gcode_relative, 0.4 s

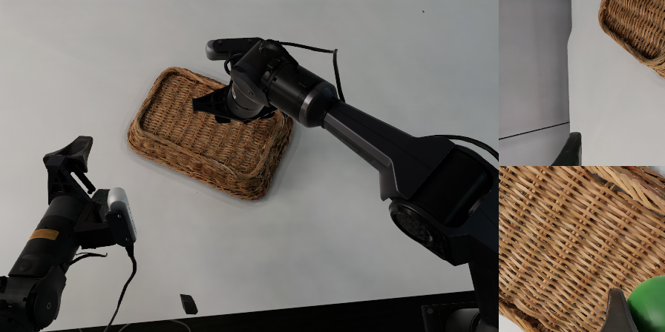R 389 26 119, 17 14 -98, 5 -99 -13, 43. L 278 250 199, 83 -17 -53, -54 1 -84, 99. Camera 86 34 834, 27 -2 -96, -9 -100 0

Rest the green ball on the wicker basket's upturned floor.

T1 G91 G1 X-2.2 Y20.7 Z-3.1 A-0.2 B-1.5 C7.2 S0.0
T2 G91 G1 X0.7 Y-1.0 Z1.9 A0.2 B-0.8 C-0.2 S99.4
